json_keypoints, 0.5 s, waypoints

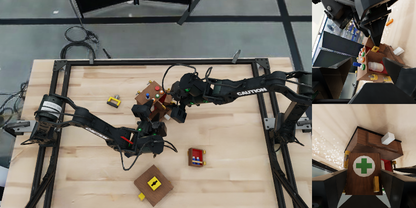R 134 -33 92, 23 66 -71, -95 33 0, 53. L 90 34 113, 91 -36 -21, -32 -29 -90, 77. Camera -309 19 1022, 42 1 -91, -1 -100 -1
{"right": {"points": [106.7, -112.6, 177.5, 168.6, -44.8, 92.1, 100.0, -21.1, 92.0]}, "left": {"points": [-19.4, 77.8, 138.2, 74.1, 19.9, 70.0, 105.2, 48.3, 156.9]}}

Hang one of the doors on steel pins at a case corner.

{"right": {"points": [107.6, -112.6, 171.7, 149.2, -37.9, 86.1, 119.8, -28.0, 86.1]}, "left": {"points": [-19.3, 77.6, 138.3, 74.0, 19.6, 69.6, 105.5, 48.4, 157.6]}}
